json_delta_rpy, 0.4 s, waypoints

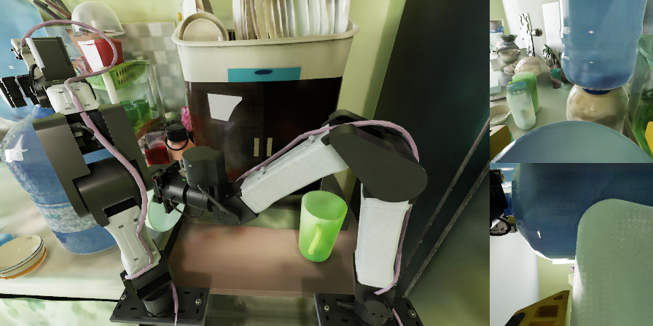R 140 270 273, 34 94 0, 0 0 -100, 9. L 281 563 453, 48 88 -3, 88 -48 0, 94. Camera -259 1 559, 85 8 -52, 7 -100 -3

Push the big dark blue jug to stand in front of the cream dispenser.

{"right": {"position": {"x": 31.1, "y": 24.9, "z": -16.6}, "rotation": {"roll": -0.8, "pitch": 0.0, "yaw": -3.2}, "grip": 0.00}, "left": {"position": {"x": 28.4, "y": 29.3, "z": -18.1}, "rotation": {"roll": -0.4, "pitch": 0.7, "yaw": -2.3}}}
